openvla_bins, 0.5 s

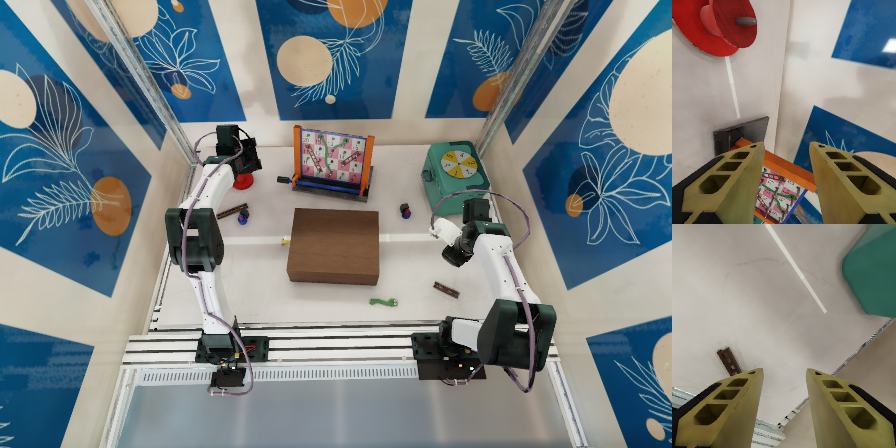R 356 79 947, 9 23 97, 65 -75 12, 40. L -264 -234 1048, 15 -36 92, -16 -93 -33, 43. Camera 973, -1 -50 -87

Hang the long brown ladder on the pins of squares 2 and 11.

132 162 125 104 117 111 110 104 140 121 100 123 114 118
